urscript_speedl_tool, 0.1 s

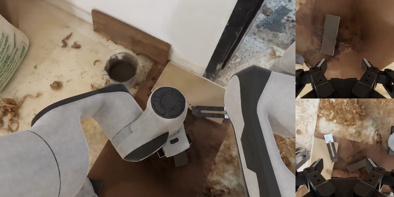R 276 643 209, 0 100 0, -26 0 -97, 85. L 41 798 181, 0 100 4, -92 2 -40, 70. Camera 946, 0 94 35, 100 0 0

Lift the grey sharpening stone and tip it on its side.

speedl(in_tool([0.000, 0.000, 0.000, 0.00, 0.00, 0.00]), a=5) # right
rq_move(0) # right
speedl(in_tool([0.087, -0.087, 0.134, -0.02, -0.01, 0.33]), a=5) # left
rq_move(45) # left
